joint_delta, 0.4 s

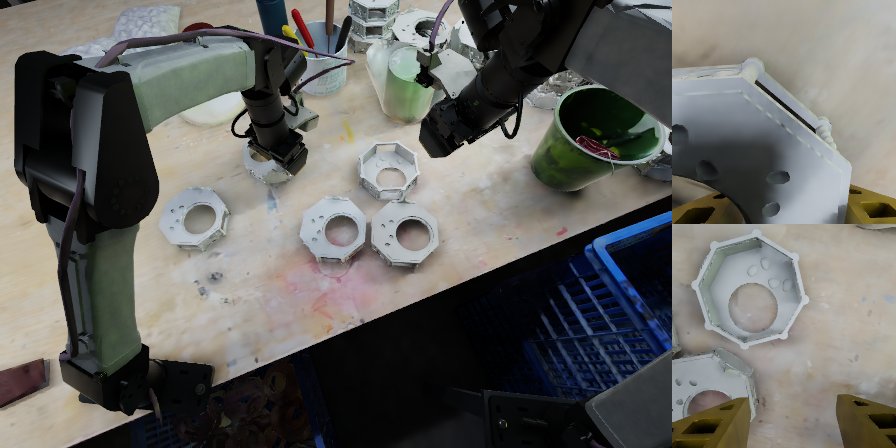R joints 24 111 101 -64 -4 -15, 391 -124 160, 23 18 -96, 64 -77 1, 45. L joints -20 133 107 -65 0 11, 416 164 28, -2 0 -100, -50 -86 1, 46. Camera 56 2 554, 40 7 -91, 9 -99 -3

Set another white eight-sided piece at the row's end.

R503503501499501500499 L500498506492500501455
